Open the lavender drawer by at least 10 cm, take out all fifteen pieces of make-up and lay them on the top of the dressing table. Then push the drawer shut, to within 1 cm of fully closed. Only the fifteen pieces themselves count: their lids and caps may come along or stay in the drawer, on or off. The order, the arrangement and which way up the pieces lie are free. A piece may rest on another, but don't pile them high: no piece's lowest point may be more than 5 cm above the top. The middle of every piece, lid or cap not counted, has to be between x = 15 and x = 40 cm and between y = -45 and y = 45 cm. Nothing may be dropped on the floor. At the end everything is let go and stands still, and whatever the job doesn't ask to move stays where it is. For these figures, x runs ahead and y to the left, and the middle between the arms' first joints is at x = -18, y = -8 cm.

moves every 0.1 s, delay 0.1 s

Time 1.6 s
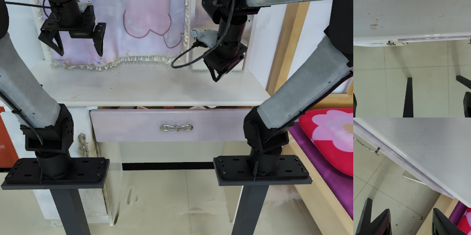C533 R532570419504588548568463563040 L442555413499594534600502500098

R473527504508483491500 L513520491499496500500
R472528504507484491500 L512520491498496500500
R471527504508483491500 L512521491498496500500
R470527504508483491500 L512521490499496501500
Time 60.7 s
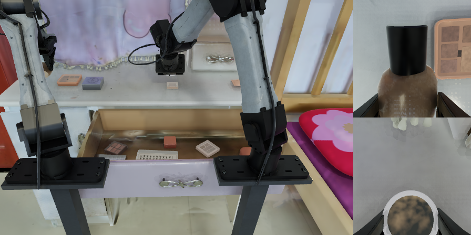C533 R499591479504566575600494500044 L386586462497599513600503500050

R484501523504496503490 L487511513503504498490
R487498518504497503490 L489508511503503499490
R490496514504498503490 L492506510504502499490
R491494513505498503490 L495504510505502500490
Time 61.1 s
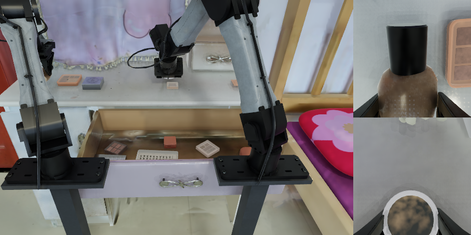C533 R497596482502567574600494502044 L383591462499599511600501499050

R491495513505499504490 L497505511505503500490
R491496512505499503490 L497507509504503500490
R492496511505499503490 L498509507503502499490
R492497510504499503490 L498511506503502499490
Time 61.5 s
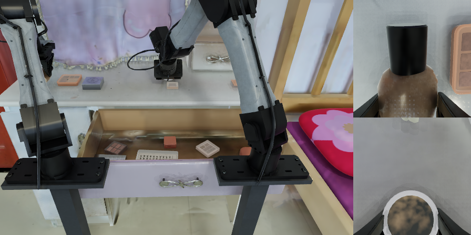C533 R497597483501566575600495503044 L383592464498599513600502498050

R493499509504499503490 L498512506503502499490
R494501508503499502490 L498510506503502499490
R494501507 L498506506503502499490
R495500505 L498503506503502499490
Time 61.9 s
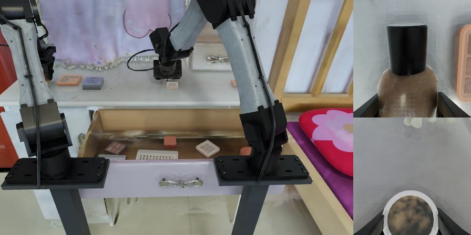C533 R496597485500564577600496503044 L383595464499599512600502498050

R496500504 L498502506503502499490
R496500504 L498502505503502499490
R496500504 L498502505503502499490
R496500504 L499502505503502499490
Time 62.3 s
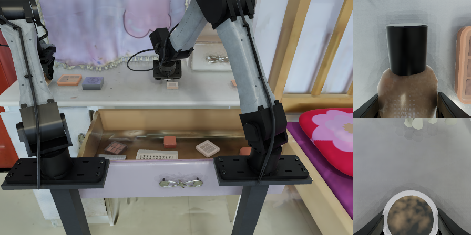C533 R496597485500563577600496503044 L382595464499599514600501497050

R497500503 L499502504
R498500501 L500502502
R498500500 L501502501
R499501500 L501502501
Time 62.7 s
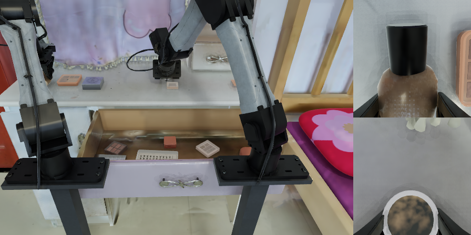C533 R495597486500563577600497503044 L382595465500599515600501496050

R499500500 L501502500
L500502500
L501502500
L501502500
L501502500
L500502500
L500502500
R500500500500500500517 L500502499499499500522
R500500500500500500517 L500502499499499500522
R500500500500501500513 L501501499499499500516
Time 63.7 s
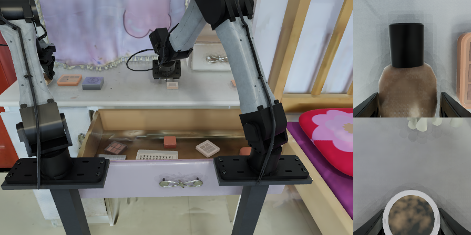C533 R495597486499563577600497504060 L382596465500599516600501496070

L501496498
L500493499
L500493499
R501485500 L500478499
R501471500 L499464500
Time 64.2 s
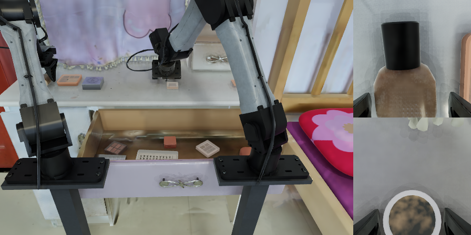C533 R495597486499564577600497504060 L382597465501599515600500496071

R502452497 L503449497501502502500
R503433495 L508442492500504503500
R506437484500495499500 L521458479497509504500
R510452475498489496500 L530468472497515506500
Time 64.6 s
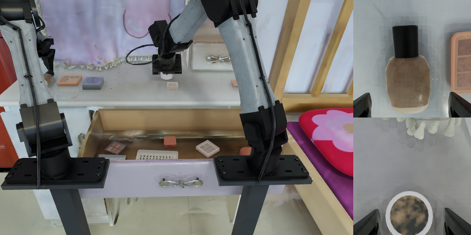C533 R495586484500565576600495504060 L383586464499599514600501495071

R512479463494484493500 L537478470497519507500
R515501455491482490500 L535485474499521508500
R515508454490481490500 L530489478500520509500
R514503456491480491500 L528491480501520510500
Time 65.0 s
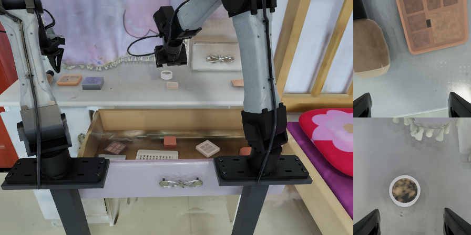C533 R499584473494572569597488520060 L397584453499600508597503477071

R512497458493480493500 L528490480502520510500
R511495458494480493500 L528489481502521510500
R511497456494480493500 L528489481502521509500
R512500455493479492500 L527490481502520509500
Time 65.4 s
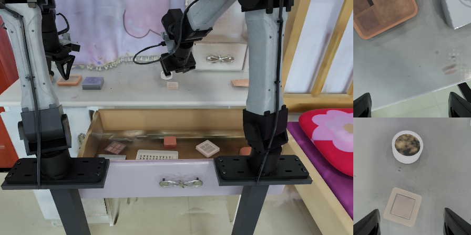C533 R503585460489578561591483539060 L408584445494600506591508458071

R513502455492479492500 L528493479501520509500
R513503455492479492500 L528494478501520509500
R513505454492480492500 L528497478500521509500
R513507453491480492500 L527499477500521509500
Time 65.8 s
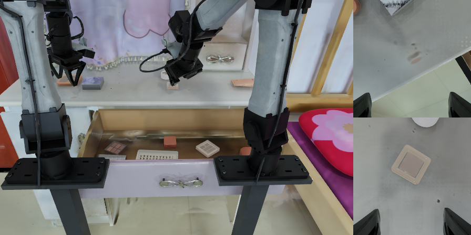C533 R507587447485584552580479556060 L419585436488599505580512441071

R512509453491479492500 L525503477500521509500
R511511453491479492500 L523506477500521509500
R511514453491479492500 L521510478500520509500
R511515453491479492500 L520513479500521508500
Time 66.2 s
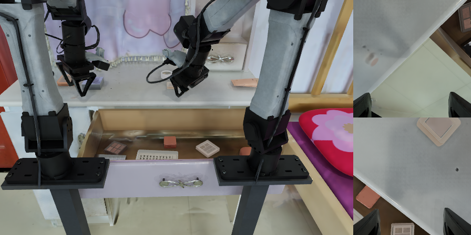C533 R511591435485590541567479572060 L429589427483598504564514425071

R510517454490479492500 L517517479500520508500
R508518454490478492500 L515519480501520508500
R506520454490478492500 L513522482501520508500
R507521454491478492500 L512523484501520508500
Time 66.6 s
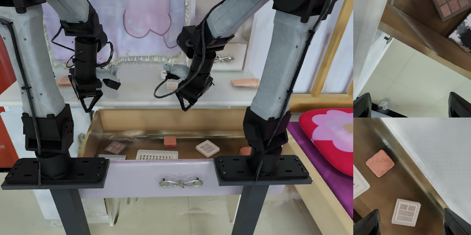C533 R514598423487595529550481585060 L436598417478597503546513412071

R507522455491479492500 L511524486502519507500
R507522457491480493500 L511525486502519507500
R506523458491480493500 L511525487502519507500
R507524458490480493500 L511525488502519506500
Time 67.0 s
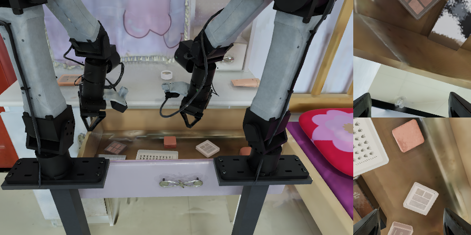C533 R516605412492598519531485594060 L441607408472596505527512405071

R506518468492486495500 L507517495503514505500
R506517470492487495500 L506517494502512505500
R505516472493488496500 L506516495502512504500
R505517470493488495500 L507518492500512504500
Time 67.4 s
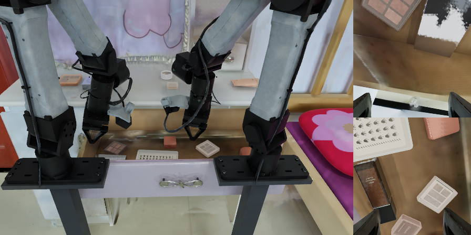C533 R517610404496599511517490598060 L444614404470595509513514402071

R505513476494491497500 L504513494500509504500
R504510481495492498500 L503510497501507503500
R504509483496493498500 L503508498501507503500
R504509481496493498500 L502508495500507503500
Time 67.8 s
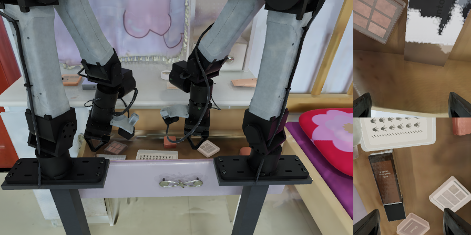C533 R518614399499600507509493599060 L446618402469594511506513401071

R505509481496494498500 L501508495500506503500
R505508483496494498500 L501507495500506503500
R505507484496495498500 L501507496500505503500
R505507484496495498500 L501506495500505503500
